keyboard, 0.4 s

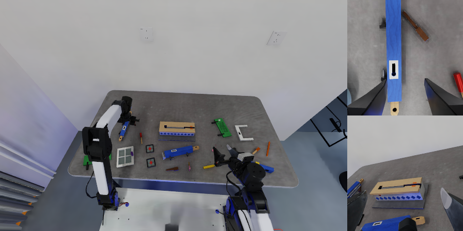R 239 631 319, -36 18 92, 88 39 27, 89. L -304 777 574, -19 95 25, 97 21 -7, 45. Camera 890, 1 77 64, 100 -1 0

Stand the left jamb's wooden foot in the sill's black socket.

L> a7 f13 w23 k6 q1 j4 x1
